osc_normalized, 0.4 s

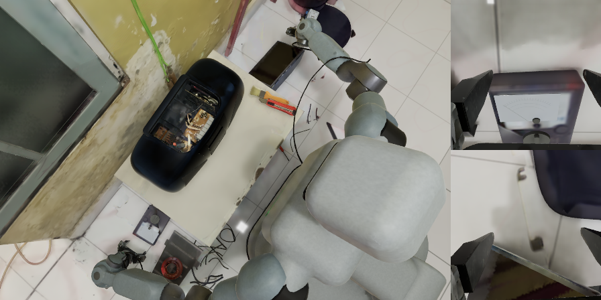R 401 -739 87, 21 -40 -89, -96 -27 -10, 85. L 407 519 51, 5 -18 -98, 100 8 4, 84. Camera 196 141 1442, 11 -15 -98, -80 -59 0

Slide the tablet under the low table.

[0.039, -0.020, -0.277, -0.019, 0.036, -0.011, -0.34, 0.015, -0.057, -0.181, -0.047, 0.032, 0.050, -0.48]
